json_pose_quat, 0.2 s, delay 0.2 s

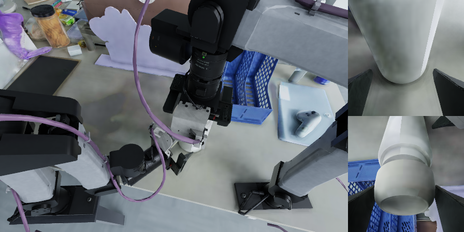R 184 -83 211, 1 -1 -100, 30 95 0, 83. L 150 -43 56, 61 -79 -11, -79 -61 -2, 87. Camera -85 -5 555, 56 -3 -83, -3 -100 2
{"right": {"position": [0.184, -0.083, 0.211], "rotation": [0.003, 0.153, 0.988, -0.003], "gripper": 0.083}, "left": {"position": [0.150, -0.043, 0.056], "rotation": [0.289, 0.666, -0.333, 0.602], "gripper": 0.087}}

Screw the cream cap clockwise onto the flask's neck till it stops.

{"right": {"position": [0.183, -0.084, 0.203], "rotation": [0.003, 0.153, 0.988, -0.002], "gripper": 0.042}, "left": {"position": [0.156, -0.048, 0.058], "rotation": [0.291, 0.665, -0.329, 0.604]}}
